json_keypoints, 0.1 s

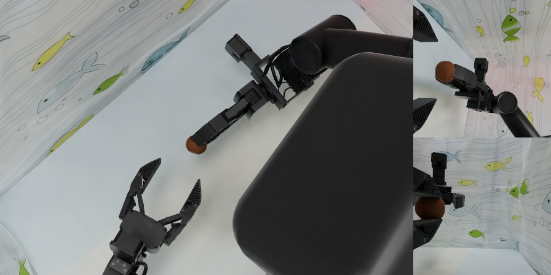R 248 -27 184, 18 98 4, 1 4 -100, 31. L 236 42 199, 21 -94 -25, -98 -22 1, 80. Camera 147 65 1111, 10 -11 -99, -75 -66 0
{"right": {"points": [226.8, -145.0, 179.3, 248.1, -28.1, 209.8, 248.7, -26.0, 158.6]}, "left": {"points": [210.6, 155.2, 228.7, 187.2, 30.8, 199.1, 284.9, 52.9, 198.3]}}

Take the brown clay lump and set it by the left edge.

{"right": {"points": [228.7, -141.1, 177.9, 249.8, -24.3, 206.2, 250.1, -22.0, 162.4]}, "left": {"points": [211.3, 153.4, 229.2, 187.7, 29.3, 199.8, 284.0, 50.2, 199.4]}}
